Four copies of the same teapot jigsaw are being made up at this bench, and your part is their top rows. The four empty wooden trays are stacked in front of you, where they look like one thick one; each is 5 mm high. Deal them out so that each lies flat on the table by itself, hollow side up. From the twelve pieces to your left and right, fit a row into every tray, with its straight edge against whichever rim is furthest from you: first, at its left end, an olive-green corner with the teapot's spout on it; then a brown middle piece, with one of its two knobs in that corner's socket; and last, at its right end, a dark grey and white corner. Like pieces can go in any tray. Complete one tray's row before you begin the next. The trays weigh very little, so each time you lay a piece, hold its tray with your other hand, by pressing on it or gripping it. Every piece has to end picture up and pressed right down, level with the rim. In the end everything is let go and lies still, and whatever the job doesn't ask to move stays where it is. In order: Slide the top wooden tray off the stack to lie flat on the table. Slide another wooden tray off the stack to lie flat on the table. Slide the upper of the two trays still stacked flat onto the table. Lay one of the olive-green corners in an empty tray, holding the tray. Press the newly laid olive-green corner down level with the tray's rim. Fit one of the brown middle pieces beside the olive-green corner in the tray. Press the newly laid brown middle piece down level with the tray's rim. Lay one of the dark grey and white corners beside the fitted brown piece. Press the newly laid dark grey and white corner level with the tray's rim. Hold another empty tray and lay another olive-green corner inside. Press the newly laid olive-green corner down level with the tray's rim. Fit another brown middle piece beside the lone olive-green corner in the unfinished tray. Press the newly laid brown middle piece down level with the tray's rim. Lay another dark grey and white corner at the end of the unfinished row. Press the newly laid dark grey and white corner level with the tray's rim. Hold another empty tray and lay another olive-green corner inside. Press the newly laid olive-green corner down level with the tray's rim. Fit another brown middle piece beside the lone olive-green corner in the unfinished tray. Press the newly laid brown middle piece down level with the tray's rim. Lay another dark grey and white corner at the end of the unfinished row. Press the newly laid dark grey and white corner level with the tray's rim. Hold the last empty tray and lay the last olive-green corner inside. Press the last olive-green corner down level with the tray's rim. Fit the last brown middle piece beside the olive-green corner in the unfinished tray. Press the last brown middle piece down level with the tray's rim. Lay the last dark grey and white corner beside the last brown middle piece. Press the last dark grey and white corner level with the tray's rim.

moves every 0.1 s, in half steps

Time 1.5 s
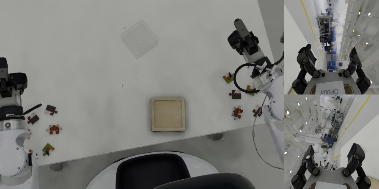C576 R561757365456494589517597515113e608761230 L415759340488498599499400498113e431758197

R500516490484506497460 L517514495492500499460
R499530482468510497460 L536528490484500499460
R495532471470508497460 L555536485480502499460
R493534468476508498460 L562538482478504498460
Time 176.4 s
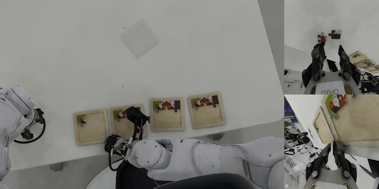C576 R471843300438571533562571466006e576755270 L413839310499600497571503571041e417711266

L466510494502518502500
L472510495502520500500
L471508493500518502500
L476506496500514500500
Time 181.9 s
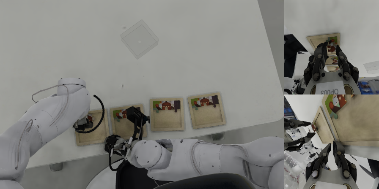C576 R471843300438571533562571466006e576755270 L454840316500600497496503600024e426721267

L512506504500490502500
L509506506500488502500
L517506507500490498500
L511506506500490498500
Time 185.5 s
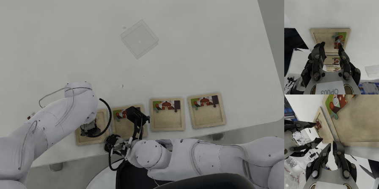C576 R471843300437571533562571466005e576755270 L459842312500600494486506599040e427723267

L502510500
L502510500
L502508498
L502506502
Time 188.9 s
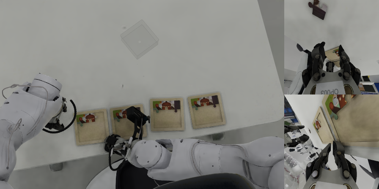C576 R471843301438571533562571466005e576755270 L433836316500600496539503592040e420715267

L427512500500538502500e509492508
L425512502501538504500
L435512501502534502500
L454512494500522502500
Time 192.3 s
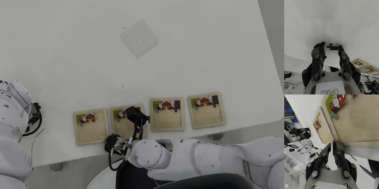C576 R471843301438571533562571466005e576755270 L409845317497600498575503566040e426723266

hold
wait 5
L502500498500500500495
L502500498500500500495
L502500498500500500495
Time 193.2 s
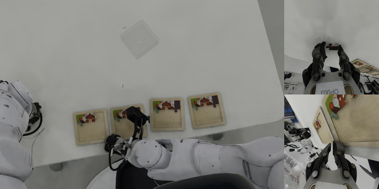C576 R471843301438571533562571466005e576755270 L409845317497600499575503566036e426723266

L500500498498500500495
L499500496498500500495
L498500500500500500495
L498500500500500500495
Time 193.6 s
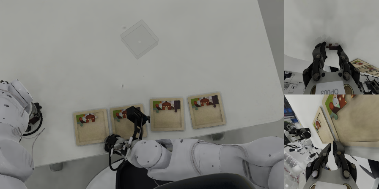C576 R471843301438571533562571466005e576755270 L410845317498600498575503566034e426723266

L498500500500500500495
L498492500500500500508
L498484500
L514476502500492500500
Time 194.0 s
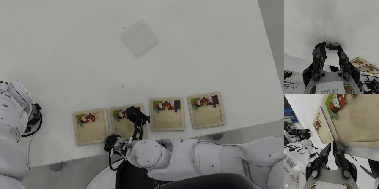C576 R471843301438571533562571466005e576755270 L410843316497600498574504567034e424721267

L529474507502482500500
L558474508502474498500
L570474508500468498500
L558480508501478496500
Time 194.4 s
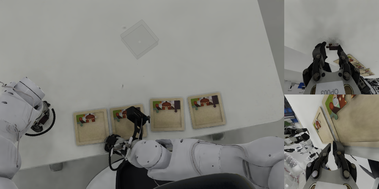C576 R471843301438571533562571466005e576755270 L420839316497600497560504580034e422715267

L558488508503478496500
L564492505502468500500
L556494505500478498500
L556498503501478496500
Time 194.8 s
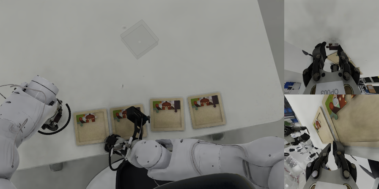C576 R471843301438571533562571466005e576755270 L430838316498600497547503588034e421714267

L564498505500468498500
L559498502501478496500
L559498502500480498500
L566498503500468500500
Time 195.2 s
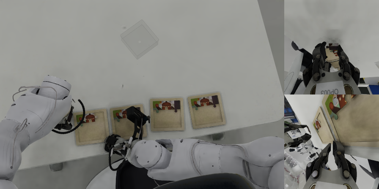C576 R471843301438571533562571466005e576755270 L441838317497600497524503597034e423717267

L560500502501478496500
L559500502501480496500
L560500504500470500500
L560498504500478498500
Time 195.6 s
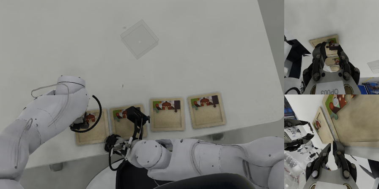C576 R471843301438571533562571466005e576755270 L453838316499600497506503600034e426720268

L550504502500482498500
L542506503502482498500
L542508503500484498500
L528504503500488498500
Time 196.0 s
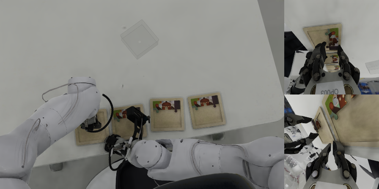C576 R471843301438571533562571466005e576755270 L461840316500600497494503600034e429723268

L523504506502490498500
L518506503500492500500
L520506503500492500500
L515504507502492500500
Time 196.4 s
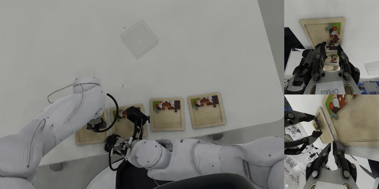C576 R471843301438571533562571466005e576755270 L464841316499600497488503599034e432725268

L511502506
L505504505
L501508504
L501508504
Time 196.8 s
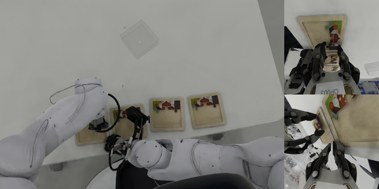C576 R471843301438571533562571466005e576755270 L465842316500600497487503599034e433726268

L501506504
L501504504
L499502504
hold
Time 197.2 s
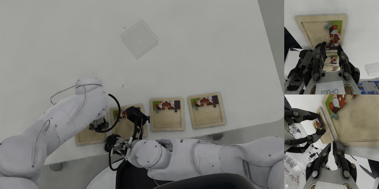C576 R471843301438571533562571466005e576755270 L465843316500600497487503599034e433726268

L499498504
hold
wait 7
R500502500 L500500500500500500514
R500504500 L500500500500500500508
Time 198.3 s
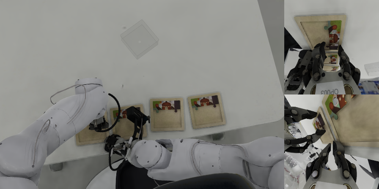C576 R471843301438571533562571466005e576755270 L465843317500600497487503599041e433726268

hold
hold
R502504498 L500494502
R502504498 L500488502
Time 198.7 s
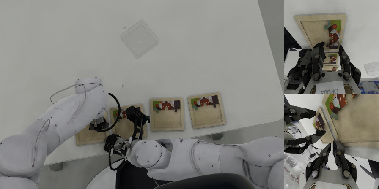C576 R471843301437571533562571466005e576755270 L465842317500600497487503599043e433726269

L501488484496500499500
R502502498 L502492466492500499500
L502500474494500497500
R502504498 L502506490
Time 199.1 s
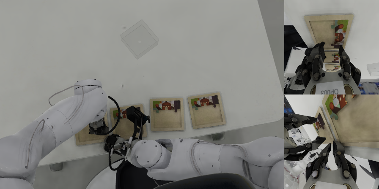C576 R471843301437571533562571466005e576755270 L465841313501600494487506599043e431725268

R502504498 L501510496
R502502498 L498510498
R502502498 L500510498
R502504498 L500510500
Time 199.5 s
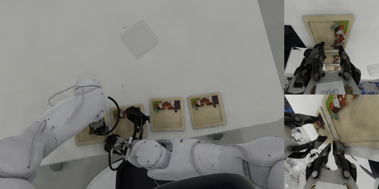C576 R471843301437571533562571466005e576755270 L465843313501600494487506599042e432726268

R502504498 L500506502
R502502498 L499506504
R502502498 L494504501
R502504498 L492504497
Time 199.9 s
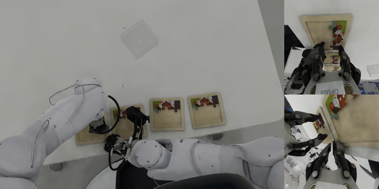C576 R471843301437571533562571466005e576755270 L465843314501600494487506599042e433726268

R502504498 L488502496
R502502498 L487504496
R502502498 L494504497
R502504498 L502502498
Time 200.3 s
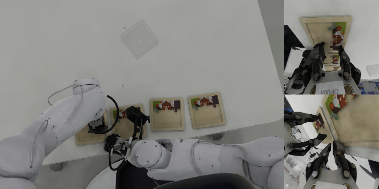C576 R471843301437571533562571466005e576755270 L465843314501600494487506599042e433726268

R502504498 L508502499
R502502498 L514502500
R502502498 L512500504
R502504498 L509496508
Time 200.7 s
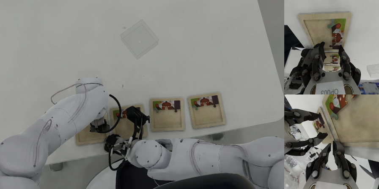C576 R471843301437571533562571466005e576755270 L466843315500600494487506599042e434726269

R502502498 L504490511
L502484514
R502500498 L500484514
R500498500 L501490508
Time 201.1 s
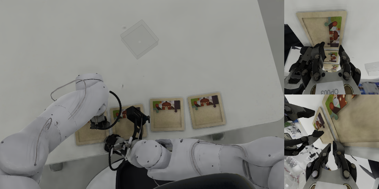C576 R471843301438571533562571466005e576755270 L466841317501600494487506599042e435725269

R496494501 L500496502
R493490503
R493484505
R491482505
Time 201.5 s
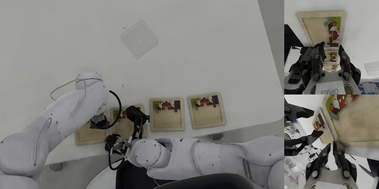C576 R472843301439572533563569466007e576754271 L466841317501600494487506599042e434725269

R489484502
R488484502
R488486502
R488488502
R488488500
R488488500
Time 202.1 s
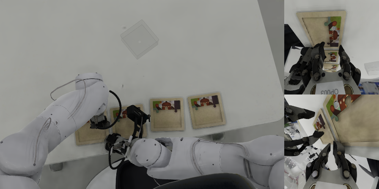C576 R471842301439572533563570466007e577754271 L466840317501600494487506599042e434725269

R488488500
R492492501
R496496499
hold
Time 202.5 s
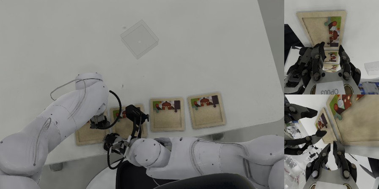C576 R470841301438571533563570466007e576754271 L466840317501600494487506599042e434725269

hold
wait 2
R500480500500500500535 L500480500
R500460500500500500535 L500460500
R521462508500502502521 L486462500
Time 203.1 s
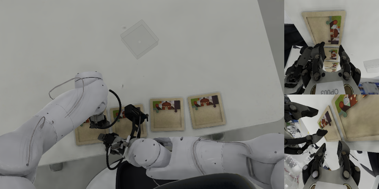C576 R470836301437571533562571466039e580753272 L466836317501600493487507599042e431722269

R544472513 L469472493
R568486517 L452474484
R574490520 L446472483
R574492520 L444472483
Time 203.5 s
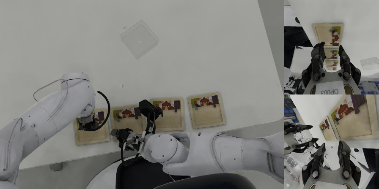C576 R482832304437570533562571466041e591750274 L457830314501600494487506599042e422717266

R574494518 L444472481
R574494518 L445472479
R574496516e563484488 L446472481
R574492518e561484486 L446472481
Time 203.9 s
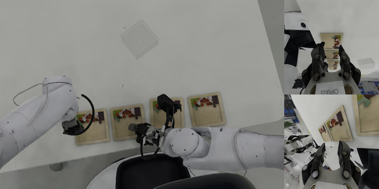C576 R496830307437570533562571466041e604746274 L447824310501600494487506599042e413711261

R576492517 L446472481
R574492516 L446472481
R574490518 L450474482
R574488518 L454478482
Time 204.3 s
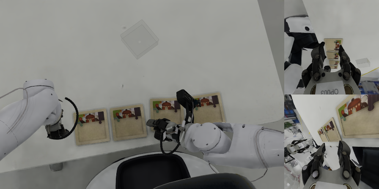C576 R510828310437570533561571466041e615741272 L437819306501600494487506599042e405707256

R574488518 L458480483
R574488516 L466484486
R576488517 L473486489
R576490519 L479488490
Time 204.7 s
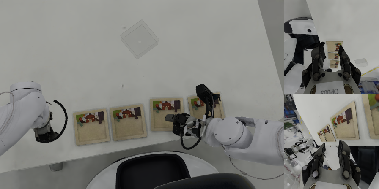C576 R524825313437570533561571466041e624734269 L430815304501600494487506599042e402704251

R574490518e543472475 L487494494
R574488516e541472472 L494500497
R575490514
R576490517
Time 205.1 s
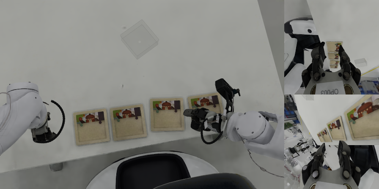C576 R538823316437570533562571466041e632728265 L429814304501600494487506599042e401703251

R576488517
R576488521 Le505488509
R574488518 Le506486511
R578488521
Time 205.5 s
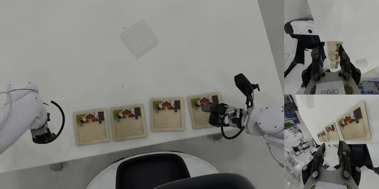C576 R551820319437570533561571466041e638722261 L429815303501600494487506599042e401702252

R578488521
R578488521
R578488519
R576490521
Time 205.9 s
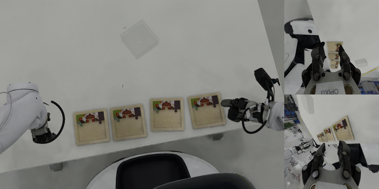C576 R564817321437570533562571466041e641717258 L429815304501600494487506599042e401702252

R548494514
R540494513 Le506488511
R539492509 Le506486511
R546494514
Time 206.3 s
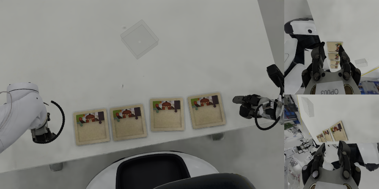C576 R574816324437570533562571466041e643714256 L429815304501600494487506599042e402700253

R537494510
R531494509
R525496508
R521498508
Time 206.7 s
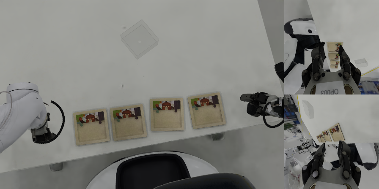C576 R578815325437571533562571466041e644712255 L429815304501600494487506599042e402700253

R519498505
R519496505 Le507488509
R519496505 Le506488511
R517496505
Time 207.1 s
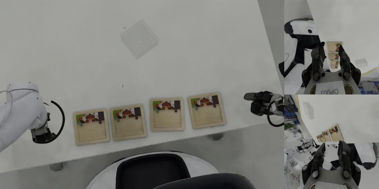C576 R581815326437571533562571466041e644712255 L429815304501600494487506599042e403698254

R513498504
R508500503
R504500503
R504500503
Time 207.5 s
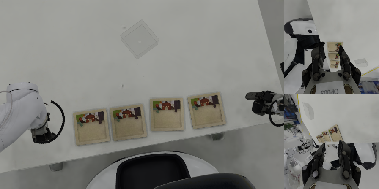C576 R582814326438571533562571466041e644712255 L429815304501600494487506599042e403698254

R504500503
hold
hold
hold
